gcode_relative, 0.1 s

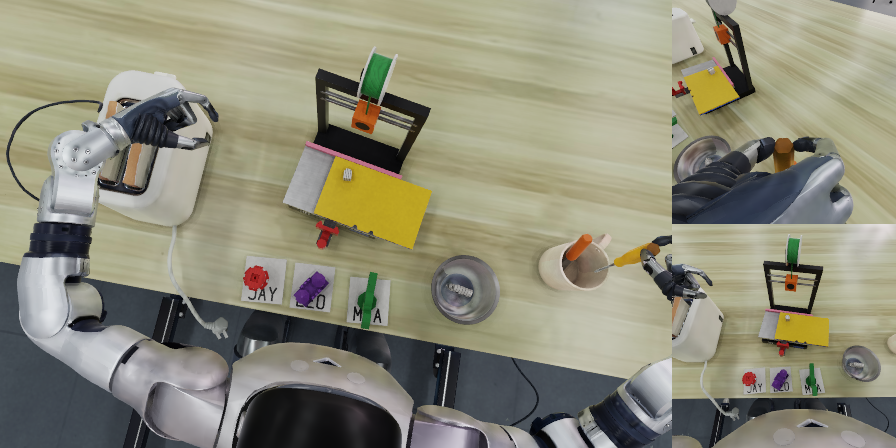R 282 -396 255, 60 63 -49, 72 -69 -1, 15, tips -5 81 132, -3 110 131, -11 81 86, -26 81 86, -39 85 77. L 328 223 244, -7 -88 -48, 100 -8 -1, 29, tips 2 75 134, 1 119 134, 12 82 88, 27 82 88, 40 86 80. Camera 132 14 819, 17 1 -98, 19 -98 2

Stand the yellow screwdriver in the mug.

T1 G91 G1 X0.1 Y-0.1 Z-14.5 A0.0 B0.0 C0.0 S0.0
T2 G91 G1 X0.0 Y0.0 Z0.0 A0.0 B0.0 C0.0 S33.1
